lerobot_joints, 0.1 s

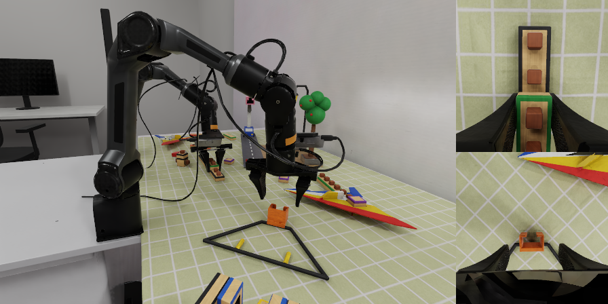R joints -28 100 -68 18 58 -82, 321 -414 71, 17 16 -97, 69 -72 0, 70. L joints -43 119 -84 -18 49 58, 285 -51 16, -1 -27 -96, -100 4 -1, 31. Camera 32 -842 319, 35 89 -28, 93 -36 1
{"right_j1.pos": -28.4, "right_j2.pos": 100.1, "right_j3.pos": -67.5, "right_j4.pos": 17.9, "right_j5.pos": 57.7, "right_j6.pos": -82.1, "right_grip.pos": 70, "left_j1.pos": -42.8, "left_j2.pos": 119.4, "left_j3.pos": -84.1, "left_j4.pos": -18.2, "left_j5.pos": 49.1, "left_j6.pos": 57.6, "left_grip.pos": 31}

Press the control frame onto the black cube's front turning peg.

{"right_j1.pos": -28.4, "right_j2.pos": 100.1, "right_j3.pos": -67.5, "right_j4.pos": 17.9, "right_j5.pos": 57.7, "right_j6.pos": -82.1, "right_grip.pos": 70, "left_j1.pos": -42.7, "left_j2.pos": 119.1, "left_j3.pos": -84.5, "left_j4.pos": -18.1, "left_j5.pos": 49.7, "left_j6.pos": 57.4, "left_grip.pos": 0}
